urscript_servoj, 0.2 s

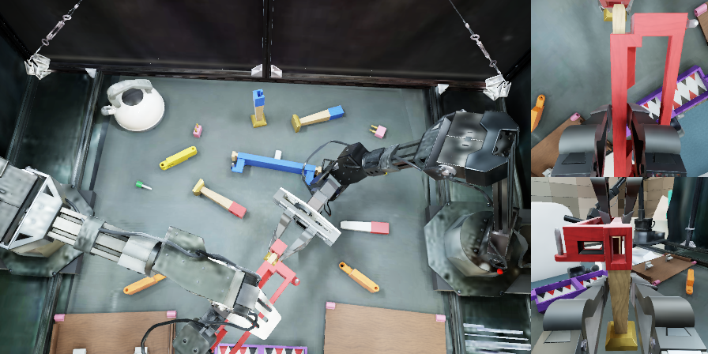R joints -25 29 35 102 86 25, -45 -39 129, -81 59 0, 59 81 -1, 19. L joints -17 22 -18 -1 85 109, -133 19 172, 0 -1 -100, -59 -81 0, 14. Camera -184 -12 924, 35 0 -94, 4 -100 1
servoj([-0.4349, 0.5079, 0.6165, 1.7735, 1.4945, 0.4352]) # right
rq_move(181) # right
servoj([-0.2884, 0.3901, -0.3055, -0.0149, 1.4802, 1.9034]) # left
rq_move(200) # left

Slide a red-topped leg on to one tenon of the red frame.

servoj([-0.4361, 0.4995, 0.6208, 1.7638, 1.4920, 0.4367]) # right
rq_move(255) # right
servoj([-0.2884, 0.3901, -0.3060, -0.0140, 1.4794, 1.9042]) # left
rq_move(255) # left
